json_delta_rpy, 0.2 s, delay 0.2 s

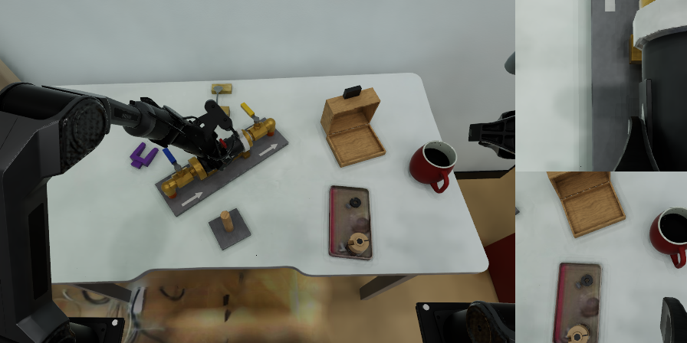R 230 -312 365, 55 -1 -83, -8 -100 -4, 12. L 419 100 59, 27 -39 -88, -82 -57 0, 50. Camera -10 0 728, 48 2 -87, -3 -100 -3

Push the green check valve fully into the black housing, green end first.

{"right": {"grip": 0.11}, "left": {"position": {"x": -4.7, "y": 5.4, "z": -0.6}, "grip": 0.09}}
